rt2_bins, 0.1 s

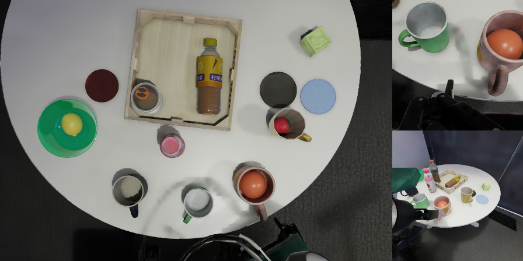R 356 -196 123, 48 27 -83, 51 -86 2, 88. Camera 539 -33 1078, 5 -1 -100, 2 -100 1

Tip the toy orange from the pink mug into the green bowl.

0 127 126 128 129 128 122 0
